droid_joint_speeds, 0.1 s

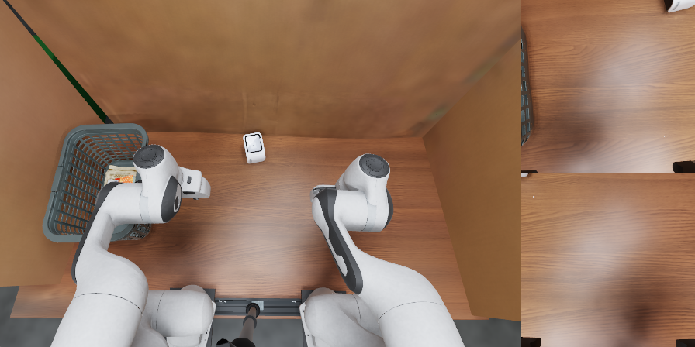R joints -1 -38 0 -160 1 121 44, 326 -249 320, -2 2 -100, 0 -100 -2, 78. L joints 1 -37 1 -158 0 120 46, 331 256 327, -2 -1 -100, 1 -100 1, 78. Camera 63 11 1179, 38 -1 -92, 2 -100 2

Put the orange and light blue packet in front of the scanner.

[0.00, 0.00, 0.00, 0.00, 0.00, 0.00, 0.00, 0.00, 0.14, 0.17, 0.30, 0.13, 0.06, 0.03, 0.36, 0.00]
